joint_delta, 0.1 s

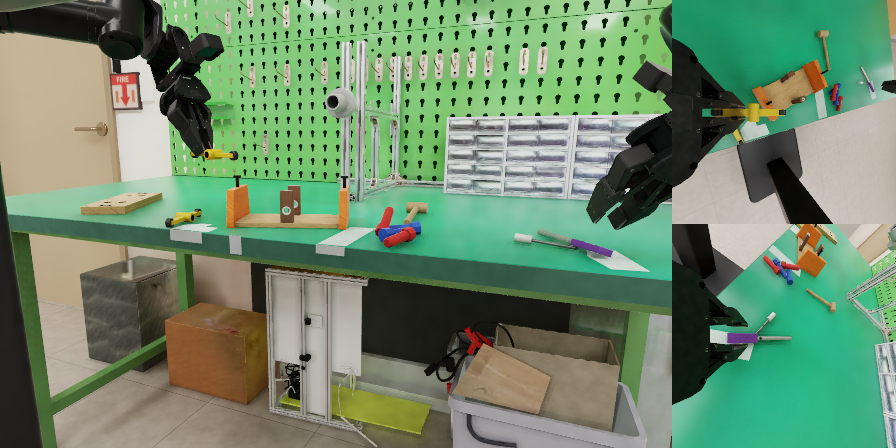R joints -21 -62 28 -60 -34 30 61, 448 -519 63, 36 50 -79, 51 -81 -29, 30. L joints -54 56 -69 -101 13 26 -70, 441 185 145, -9 -46 -88, -98 19 1, 14. Camera -280 -426 172, 90 40 -19, 41 -91 0

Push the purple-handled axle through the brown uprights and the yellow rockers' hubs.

R500500500500500500500499 L518466534460501609529486
